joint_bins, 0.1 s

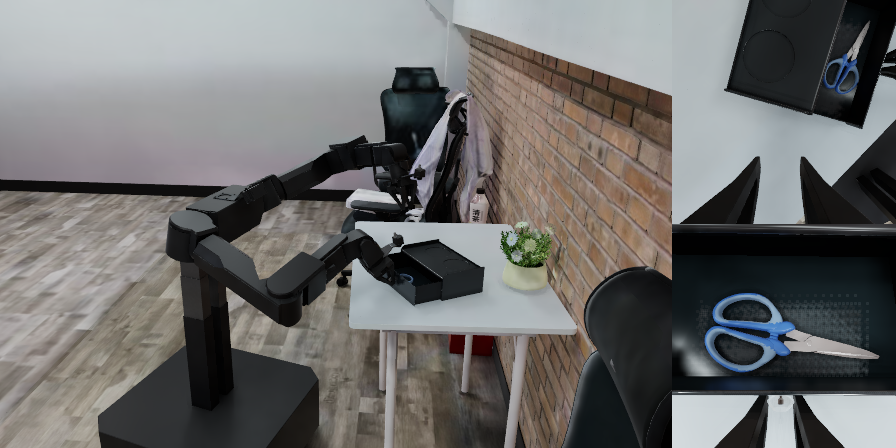R joints -76 15 74 -94 -70 -28 69, 621 60 34, 40 42 -82, 72 -69 0, 18. L joints 117 -55 -97 93 104 10 -82, 600 280 199, 33 -18 -93, -47 -88 0, 30. Torso joints 200. Base. Camera 1088 -1464 790, -36 87 -34, 92 39 0

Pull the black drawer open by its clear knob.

129 130 128 124 128 127 129 18 128 128 128 128 128 128 128 80 128 128 128 128
